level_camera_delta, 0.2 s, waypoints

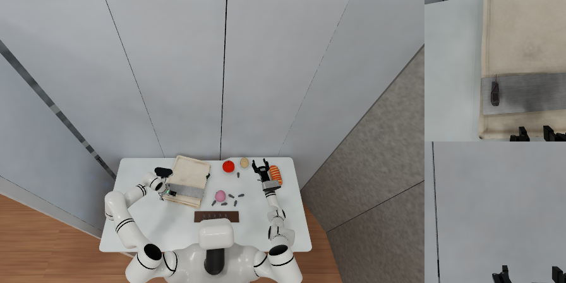R 271 1221 657, -20 -3 98, 98 9 20, 62. L -256 1306 483, 8 98 19, 97 -3 -22, 28. Camera 1403, -1 84 55, 100 1 0

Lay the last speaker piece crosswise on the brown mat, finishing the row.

L483505510499500499501
